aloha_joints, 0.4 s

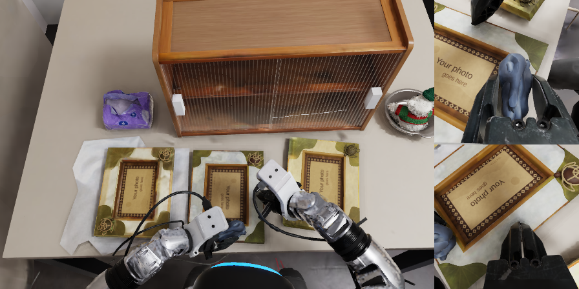R joints -33 -33 36 -15 38 60 17, 287 -13 31, 36 60 -71, 85 -52 -1, 0. L joints 3 51 -21 -46 -30 49 -24, 198 44 37, 37 -71 -59, -89 -46 0, 35. Camera 2 5 860, 44 10 -89, 11 -99 -6
[0.053, 0.896, -0.367, -0.807, -0.530, 0.853, -0.412, 0.43, -0.570, -0.567, 0.633, -0.267, 0.663, 1.054, 0.297, 0.00]

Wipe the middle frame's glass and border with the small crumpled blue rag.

[0.324, 1.094, -0.101, -0.625, -0.540, 0.483, -0.652, 0.00, -0.559, -0.558, 0.648, -0.261, 0.656, 1.047, 0.290, 0.00]
